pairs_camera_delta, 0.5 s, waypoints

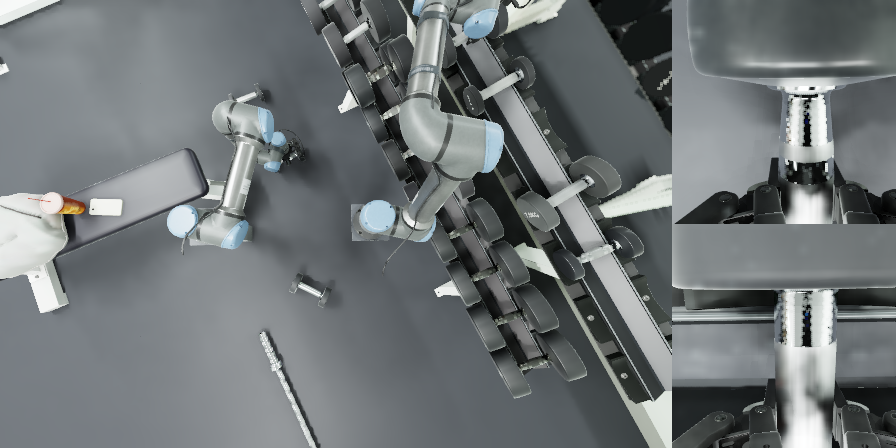R 473 -673 1001, 23 -1 97, 45 89 -9, 33. L -300 -398 1716, -1 11 99, 40 91 -9, 29. Camera 1708, 1 -10 -99

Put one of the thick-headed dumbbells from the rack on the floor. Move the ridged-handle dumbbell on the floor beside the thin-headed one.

R: position x=+2 y=-3 z=-8 rotation rx=+0.3 ry=+0.0 rz=-0.9 grip=-33 | L: position x=+0 y=-3 z=-25 rotation rx=+0.1 ry=+0.0 rz=+0.0 grip=-29
